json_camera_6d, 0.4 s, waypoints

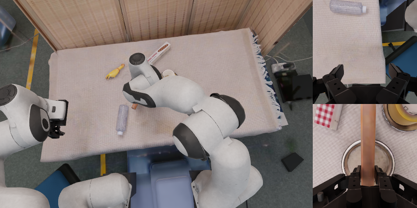R -78 -84 1133, 1 33 94, 91 38 -14, 24. L -395 80 831, 3 32 95, 4 95 -32, 85. Camera 1138, -2 -32 -95
{"right": {"position": [-0.078, -0.084, 1.133], "rotation": [0.408, -0.864, 0.295, 0.913, 0.383, -0.141], "gripper": 0.024}, "left": {"position": [-0.395, 0.080, 0.831], "rotation": [0.999, -0.044, -0.018, 0.036, 0.946, -0.322], "gripper": 0.085}}

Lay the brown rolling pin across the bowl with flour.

{"right": {"position": [-0.080, -0.078, 1.153], "rotation": [0.402, -0.867, 0.295, 0.916, 0.375, -0.144], "gripper": 0.000}, "left": {"position": [-0.395, 0.080, 0.831], "rotation": [0.999, -0.045, -0.018, 0.037, 0.946, -0.321], "gripper": 0.085}}
